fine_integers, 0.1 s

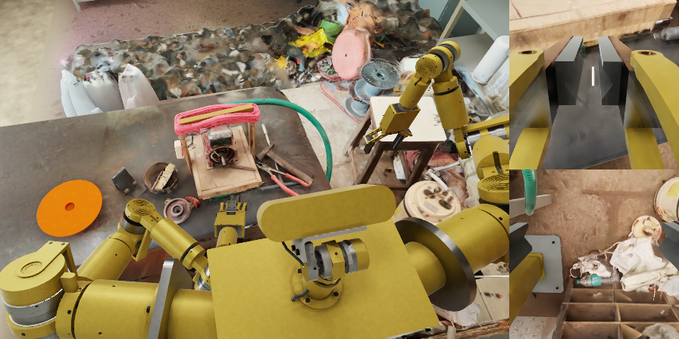R 434 -455 134, 2 1 -100, 2 -100 -1, 91. L 372 78 73, 75 -17 -64, -21 -98 1, 11. Camera -148 111 1075, 53 -10 -84, -19 -98 0
43436,-45478,13408,-31296,-355,-259,9100,37203,7805,7345,27425,-2801,12891,1146

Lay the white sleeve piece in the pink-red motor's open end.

43436,-45477,13408,-31302,-356,-257,9100,37406,7781,6288,26863,-2736,13913,1222
